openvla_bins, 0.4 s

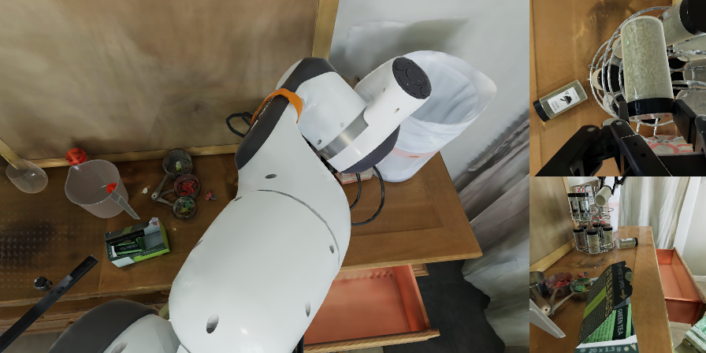R 102 -52 779, -28 24 93, -10 -97 22, 44. Camera 896, 0 -49 -87

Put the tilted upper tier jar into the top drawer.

128 128 127 128 128 128 11
